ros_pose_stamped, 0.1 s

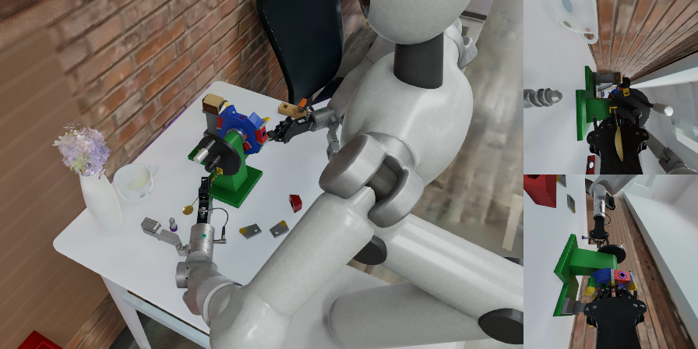R 344 -121 133, 48 87 11, -22 0 97, 7. L 421 86 98, 46 -89 7, 0 7 100, 2. Camera -76 710 983, 32 -60 -73, -88 -47 0
right_pose: {position: {x: 0.3437, y: -0.1209, z: 0.1331}, orientation: {x: 0.104, y: 0.658, z: 0.700, w: 0.258}}
right_gripper: {position: 0.0067}
left_pose: {position: {x: 0.4212, y: 0.0862, z: 0.0977}, orientation: {x: 0.661, y: 0.172, z: 0.160, w: 0.712}}
left_gripper: {position: 0.0021}

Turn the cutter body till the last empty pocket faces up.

right_pose: {position: {x: 0.3434, y: -0.1207, z: 0.1331}, orientation: {x: 0.105, y: 0.659, z: 0.699, w: 0.257}}
right_gripper: {position: 0.0000}
left_pose: {position: {x: 0.4221, y: 0.0846, z: 0.0967}, orientation: {x: 0.662, y: 0.173, z: 0.161, w: 0.711}}
left_gripper: {position: 0.0000}
